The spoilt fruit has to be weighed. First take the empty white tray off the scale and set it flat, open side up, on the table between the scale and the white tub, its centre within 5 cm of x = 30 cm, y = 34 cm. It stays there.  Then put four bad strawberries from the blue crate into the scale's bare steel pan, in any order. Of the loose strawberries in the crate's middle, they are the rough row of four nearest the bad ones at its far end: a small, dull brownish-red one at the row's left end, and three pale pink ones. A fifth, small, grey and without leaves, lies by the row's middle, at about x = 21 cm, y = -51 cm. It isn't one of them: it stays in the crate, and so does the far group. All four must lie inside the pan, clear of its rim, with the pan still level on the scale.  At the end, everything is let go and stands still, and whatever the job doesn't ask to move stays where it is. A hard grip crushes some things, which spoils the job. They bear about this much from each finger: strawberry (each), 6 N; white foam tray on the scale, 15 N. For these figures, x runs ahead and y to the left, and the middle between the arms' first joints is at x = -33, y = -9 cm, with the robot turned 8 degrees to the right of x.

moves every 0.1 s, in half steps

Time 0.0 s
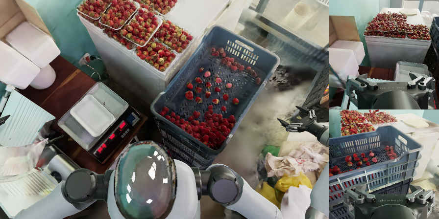C571 R627757343458559569585499553102e610728218 L337720336537560571588500453102e358701212

L515510508501504506500
L533520516502508514500
L562536525504520523500
L579548533503528528500
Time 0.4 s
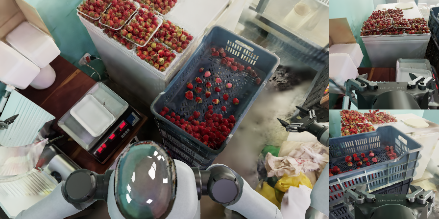C571 R627757343458559569585499553102e610728218 L345725340536563569583512446102e358703212

L591554538501534528500
L596552538501538530500e478524534
L593554538499536530500e476526540
L594550538499538528500
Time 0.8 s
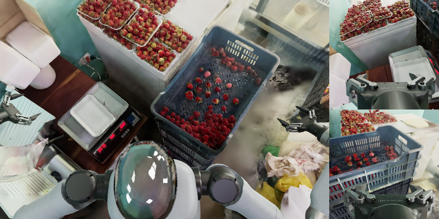C571 R627757343458559569585499553102e610728218 L360735347537570561566527430102e354706217

L591550538499538530500
L589552536499536530500
L589552534499538530500e471514565
L587552533497538530500e470516577
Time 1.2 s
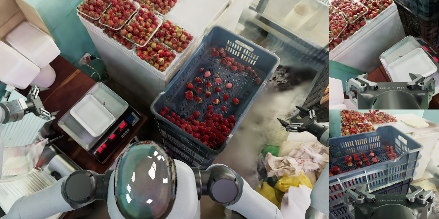C571 R627757343458559569585499553102e610728218 L377746355534579551538538416102e349706228

L585548533497538528500
L579552531495536528500
L570556526491534529460
L566558523489534529460
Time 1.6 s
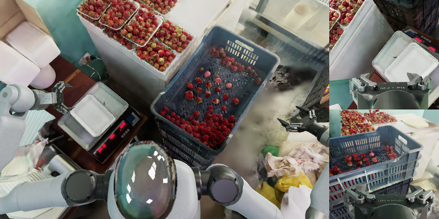C571 R627757343458559569585499553102e610728218 L393758362527589538502539408082e343705251

L558556520487534529460
L552556518485532531460
L545554515483530530467
L539554514481528530480
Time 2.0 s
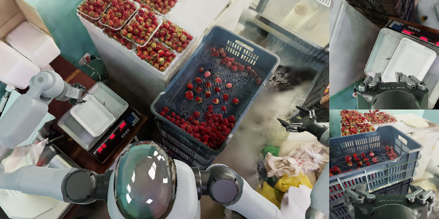C571 R627757343458559569585499553102e610728218 L403769366512597523472525407031e344705276

L529552513480526532493e526472619
L527552511480524532500e534458616
L515550510480524534500
L517552508478524534500
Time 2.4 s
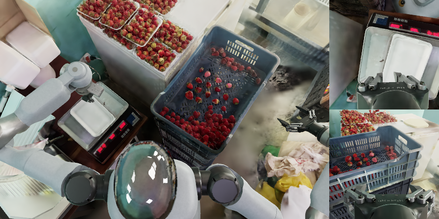C571 R627757343458559569585499553102e610728218 L409779367495599510454506412028e350700297

L513552509480522536500e571434612
L509550509482522536500
L505552507482522534500
L506552505480522536500
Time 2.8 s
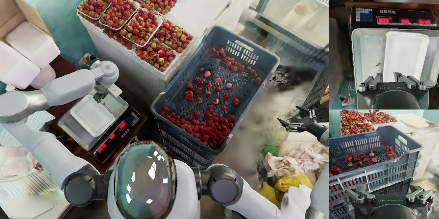C571 R627757343458559569585499553102e610728218 L412790369470596499441481422028e366689320

L502552504482522536500e615466593
L499550506482522536500
L495528506490512521500
L498510504497502506500
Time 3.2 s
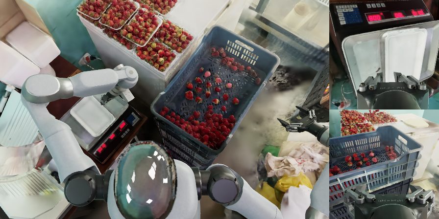C571 R627757343458559569585499553102e610728218 L413799369449586494437459434028e386686336

L496500504e504492500
hold
hold
hold
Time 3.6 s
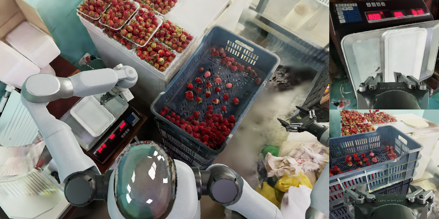C571 R627757343458559569585499553102e610728218 L413799369449586494437458434028e387685336

hold
L496520498
L490540495
L485544490e519494508
L483538494e523482509
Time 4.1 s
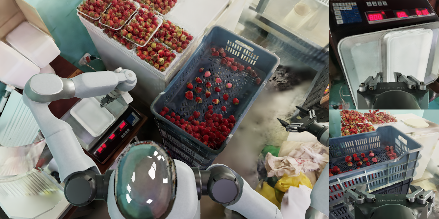C571 R627757343458559569585499553102e610728218 L411807368450586494437459434028e388686337

L480528500
L480528498
L488518497500500500479e514490503
L494506497500500500479e514484503
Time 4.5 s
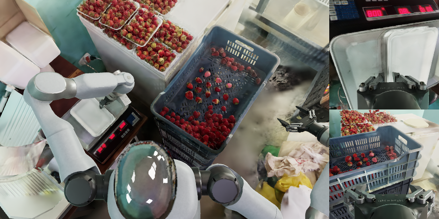C571 R627757343458559569585499553102e610728218 L408811368450586494437459434015e390685338

L500496502500502502487
hold
hold
hold
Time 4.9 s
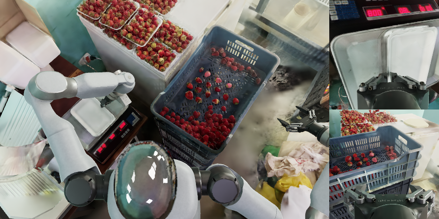C571 R627757343458559569585499553102e610728218 L408811368449586494437458434009e391684338

L498480500
L498460500
L502428500
L504408498e509414471
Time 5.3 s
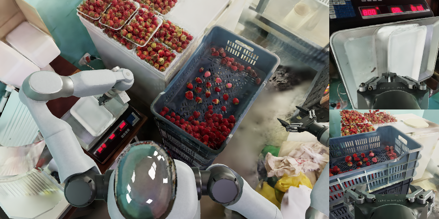C571 R627757343458559569585499553102e610728218 L408803368449586494438458434006e390679336

L504408502e517406470
L498414504
L498454498
L500488498e505482492
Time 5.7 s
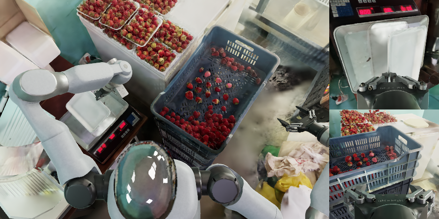C571 R627757343458559569585499553102e610728218 L408787369449586494437458434006e392665330

L500502496e506490499
hold
hold
hold
R484498514499492494500 L485498512
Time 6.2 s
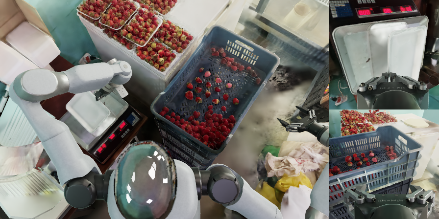C571 R627757343458559569585498553102e610727219 L408787368449586494437458435006e392664330

R471496531499484486500 L469498527500498500500
R450492553498472478500 L438500554e505488494
R439494562497466474500e542444555 L420500570502494500500e508488497
R431492567499464472500e544438563 L407494581504492500500
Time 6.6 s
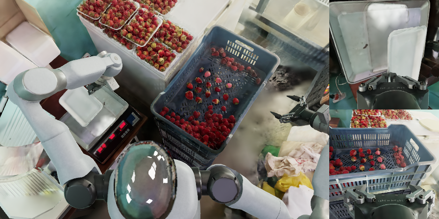C571 R619755352456566561574488566102e616722226 L398787377449586493437458434006e393663330

R433494565497464470500 L409496585504494500500
R435492565497464470500 L405500582502494500500e502522514
R433488567499464472500 L405500582502492500500e510524519
R433492565499464470500 L402496586502492502500
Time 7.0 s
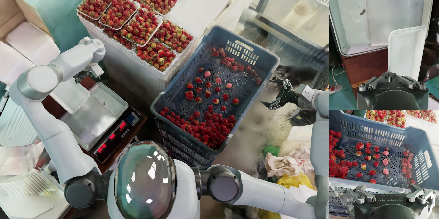C571 R604754367458577548548474584102e624712244 L377787395450586492439458432006e392669332

R433494567499464470500 L405498584502494502500
R431496567499464470460 L416518574504494502500
R435498565497466470460 L427536565504494500500
R437502566497466470463 L458564536
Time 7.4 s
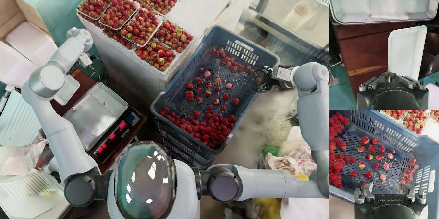C571 R591753381467587537519467593067e626705266 L362793408450586491441459430006e394681338

R437506566497466470483 L478578518
R437512564495468469494 L495588508
R439516562495468469500 L494588503
R441522562495468469500 L493588505
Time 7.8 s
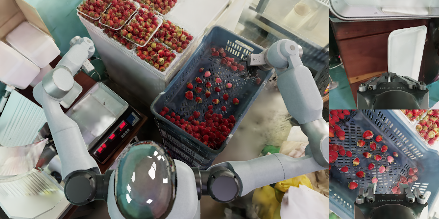C571 R579756394479594529489469594057e622698289 L361811409450586491442459430006e397694342

R441526560493468469500 L493588505
R442530558493468467500 L495582506
R445534561493468467500 L493574505
R450538551493472471500e436452592 L495554506
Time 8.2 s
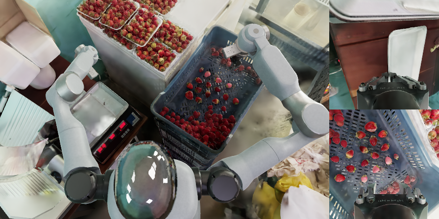C571 R569761405494597523464477590057e614692309 L360827410450586491442459430006e400707344

R457538546495476473500e433452577 L496540504
R483518526498486482500 L497532506
R497504510501496494500 L498534504
R506498503 L500534502500500500508
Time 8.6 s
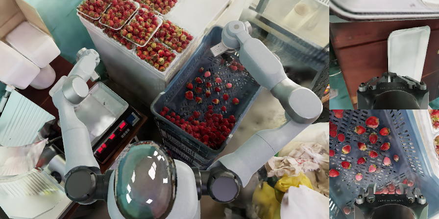C571 R563766411504598520452484586057e605686318 L360835410450586491442458430007e403715345

Re494474499 L500536500
Re492470499 L502520500500500500520
R504498500 L502506500500500500520
L502498504502500500514
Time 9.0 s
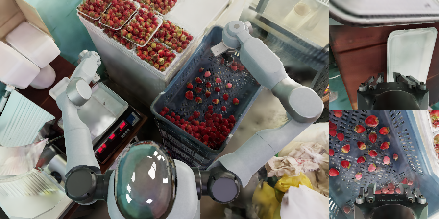C571 R563766411504598521452484586057e605683318 L360838410450586491442458430025e404719344

L500498504
hold
hold
hold
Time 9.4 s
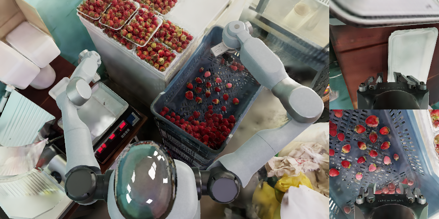C571 R564766411504598521452484586057e605683318 L361838410450586491442459430027e404719344

hold
hold
hold
hold
hold
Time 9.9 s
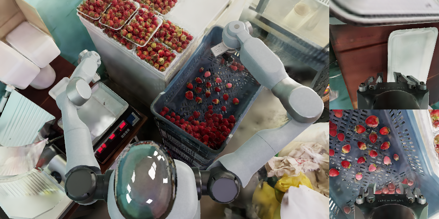C571 R564766411504598521452484586057e605683318 L360838410450586491442459430027e404718344

R513512493493504505482 L510480501
R528522485489506511482 L522460502
R557540476484512516488 L524434505
R572552467480516522500e520516482 L520424498
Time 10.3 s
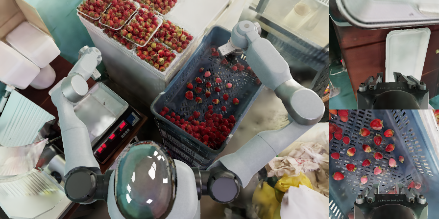C571 R567770408497599514456486589040e607685317 L363830411449586492442459430027e403711345

R584564463475518526500e518520484 L511402493
R592568464477520526500 L509388489
R580580464477522524500 L507388491498500500533
R564588465477520524500 L507398489498500498533
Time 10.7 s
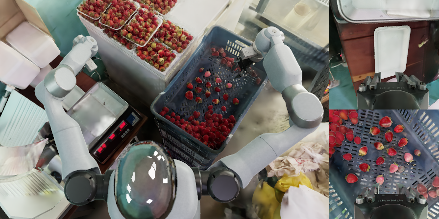C571 R582783400477597499469494595040e610692314 L364808411449586491442459429037e398691342

R533578475482514518500 L505426490498500498523
R513564487487512513500e483522524 L503446492500500500507
R498532496493504507500e486504519 L505478492
R510512497 L502494496
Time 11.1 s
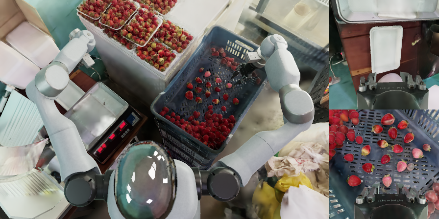C571 R585796396467594491475500597040e607697318 L365795410450586492442459430060e395682339

R506502501 L500504496
hold
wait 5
R494518497
R488536497
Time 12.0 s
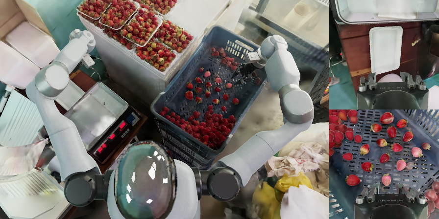C571 R585797397466594492476500597040e607697319 L365796409450586491442459430060e395683339

R487542493
R487538493
R488532495
R490530495e491496511
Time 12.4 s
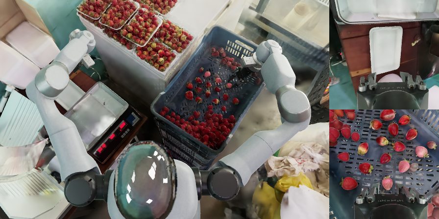C571 R582804396466594492476500597040e607700320 L365796409450586491442459430060e395683339

R494520497500500498480e491490509
R498508498500500498480
R498500500500500500487
hold
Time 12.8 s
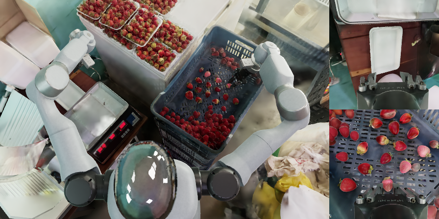C571 R581807396467594492476500597022e606699321 L365796409450586491442459430060e395683339

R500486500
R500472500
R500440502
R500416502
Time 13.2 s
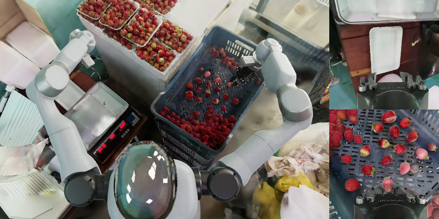C571 R582802395467594490476501597022e606697320 L365796409450586491442459430060e395683339

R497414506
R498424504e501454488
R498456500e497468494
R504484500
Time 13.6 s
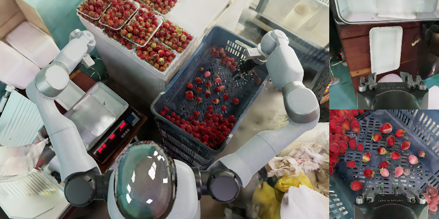C571 R581787396467594492476500597021e607689317 L365796409450586491442459430060e395683339

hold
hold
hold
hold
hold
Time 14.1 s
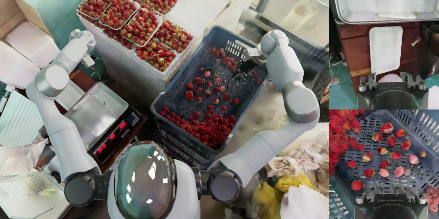C571 R581787396467594492476500597021e607689317 L365796409450586491442459430060e395683339

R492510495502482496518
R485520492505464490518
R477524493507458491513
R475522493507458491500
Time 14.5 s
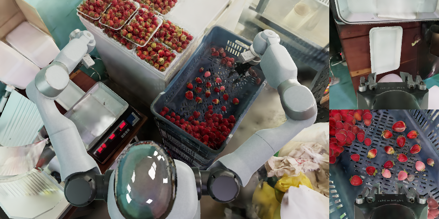C571 R579790395474596489456499590038e605688319 L365796409450586491442459430060e395683339

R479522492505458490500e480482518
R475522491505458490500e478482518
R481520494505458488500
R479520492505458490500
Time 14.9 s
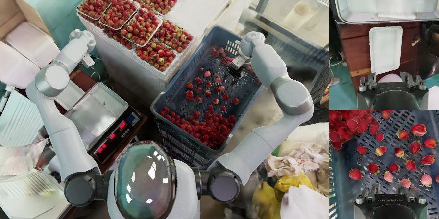C571 R576795393486598486431500572038e601686323 L365796409450586491442459430060e395683339

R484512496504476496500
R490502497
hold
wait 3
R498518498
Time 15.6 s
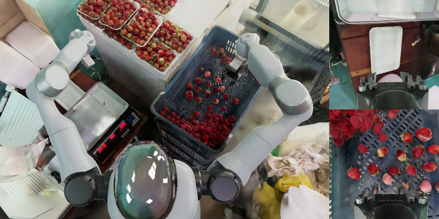C571 R574797393489598487424500564038e601686323 L365796409450586491442459430060e395683339

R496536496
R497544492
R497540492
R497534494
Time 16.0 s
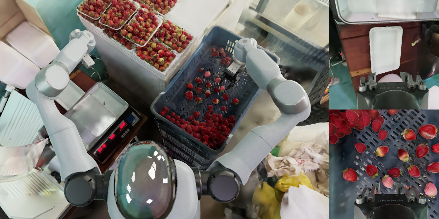C571 R573803392488598487424500564038e601688324 L365796409450586491442459430060e395683339

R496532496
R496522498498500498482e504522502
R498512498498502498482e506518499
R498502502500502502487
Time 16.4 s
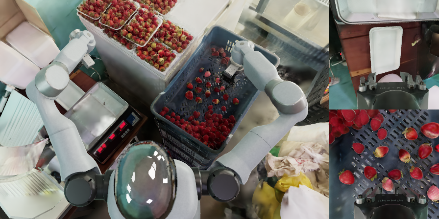C571 R572808391489598486424501564024e601692325 L365796409450586491442459430060e395683339

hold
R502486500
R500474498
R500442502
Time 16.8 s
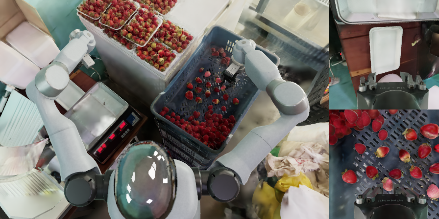C571 R573806391489598486424501565022e601691324 L365796409450586491442459430060e395683339

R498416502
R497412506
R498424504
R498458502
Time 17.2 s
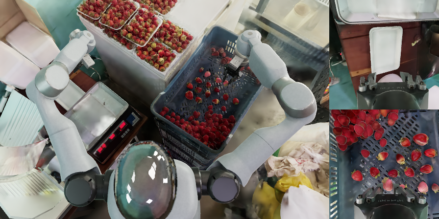C571 R573790391489598486424501565022e603684321 L365796409450586491442459430060e395683339

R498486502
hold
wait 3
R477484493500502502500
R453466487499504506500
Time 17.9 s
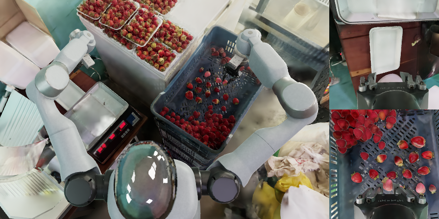C571 R570786390487598486425500566022e603683320 L365796409450586491442459430060e395683339

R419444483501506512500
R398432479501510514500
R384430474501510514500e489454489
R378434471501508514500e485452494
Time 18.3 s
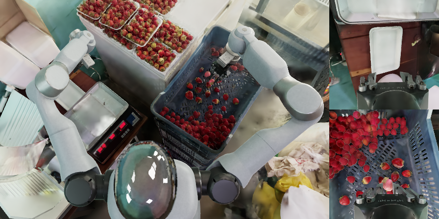C571 R552775386477596487430493571022e603677317 L365796409450586491442459430060e395683339

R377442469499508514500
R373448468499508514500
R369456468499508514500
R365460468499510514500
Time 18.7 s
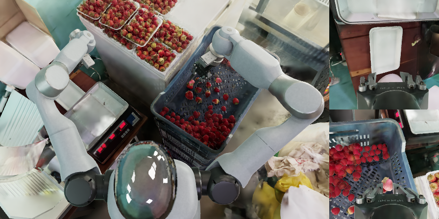C571 R522763379465593488438487578022e599671318 L365796409450586491442459430060e395683339

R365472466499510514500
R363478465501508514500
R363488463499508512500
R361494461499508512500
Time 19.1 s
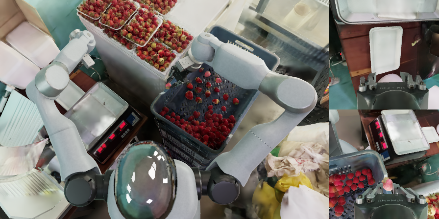C571 R497759374456589490446482582022e594669322 L365796409450586491442459430060e395683339

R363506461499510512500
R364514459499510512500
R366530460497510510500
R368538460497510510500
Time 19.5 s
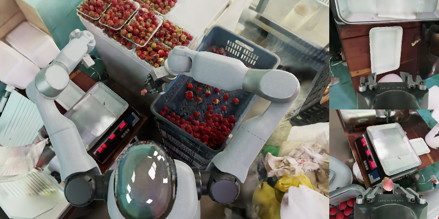C571 R469761367447585494456478587022e584670331 L365796409450586491442459430060e395683339

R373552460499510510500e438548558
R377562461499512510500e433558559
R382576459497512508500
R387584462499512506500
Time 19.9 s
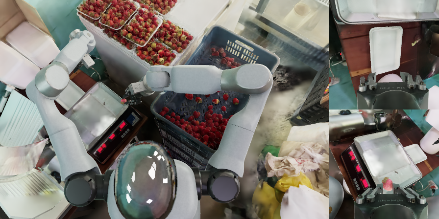C571 R441775360440580501468475591022e568682343 L365796409450586491442459430060e395683339

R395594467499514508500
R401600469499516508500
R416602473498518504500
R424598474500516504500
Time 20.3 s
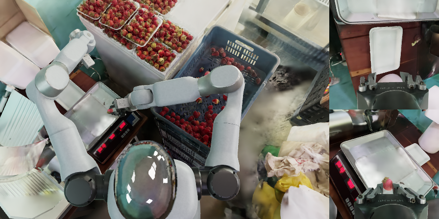C571 R421795355437577509480473594022e552699350 L365796409450586491442459430060e395683339

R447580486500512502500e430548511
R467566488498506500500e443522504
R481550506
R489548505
